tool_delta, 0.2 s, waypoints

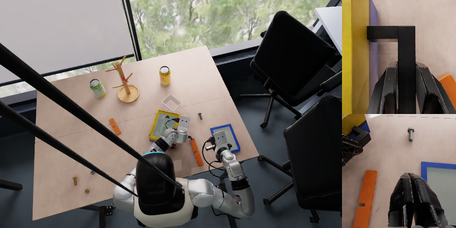R 176 939 353, -27 54 80, 95 1 32, 0. L 44 1009 416, 13 85 50, 97 0 -26, 16. Camera 1041, -2 89 46, 100 2 0

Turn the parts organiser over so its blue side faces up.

R500500500500500500500 L500500500500500500484
